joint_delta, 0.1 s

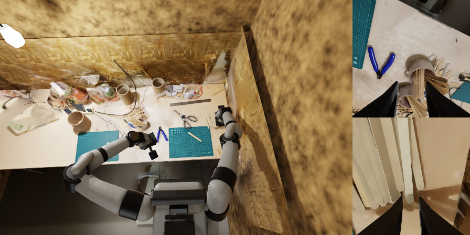R joints -64 19 -92 -28 102 48 1, 492 -318 24, 9 -11 -99, 2 -99 11, 20. L joints -94 65 -104 -119 -24 -13 -54, 311 175 176, 8 3 -100, -43 90 -1, 34. Camera -12 -2 1251, 42 1 -91, -2 -100 -2

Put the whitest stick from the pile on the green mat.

R503504498496500497501502 L500500500500500500500499
